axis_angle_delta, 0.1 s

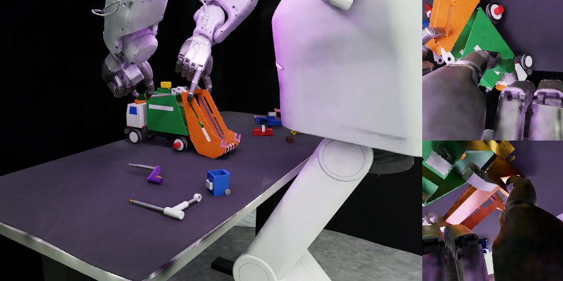R 446 3 171, 13 -1 -99, 2 -100 1, 82, tips -50 -49 202, -52 -147 200, -18 -75 99, 1 -78 91, 19 -87 80. L 492 171 180, -9 -50 -86, 98 10 -16, 13, tips -39 85 193, -39 107 194, -17 75 101, 3 76 93, 21 82 84. Camera -227 922 338, 54 -80 -26, -83 -56 0

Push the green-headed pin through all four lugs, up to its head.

right position: 0.1 0.0 0.1; rotation: 0.05 -1.00 -0.01 4.0; gripper: 4.0; thumb: 0.0 0.0 0.0; index: 0.0 0.0 0.0
left position: 0.0 0.0 0.0; gripper: 0.0; thumb: 0.0 0.0 0.0; index: 0.0 0.0 0.0
